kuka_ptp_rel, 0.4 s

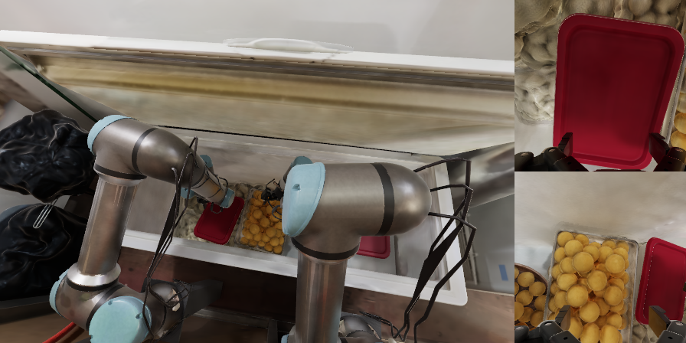R joints 97 -42 116 -150 -71 6, 427 -16 439, -27 30 -92, 5 95 30, 88. L joints 75 -26 111 -149 -98 -189, 399 288 313, -46 -4 -89, -4 -100 6, 87. Camera 182 -47 1456, 36 12 -92, 15 -99 -7

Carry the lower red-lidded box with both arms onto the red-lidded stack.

R: PTP_REL {A1 1.96, A2 2.14, A3 -1.97, A4 -0.11, A5 1.02, A6 2.36}
L: PTP_REL {A1 1.60, A2 0.54, A3 -0.63, A4 0.31, A5 -1.09, A6 2.37}
L: GRIP(87.6)
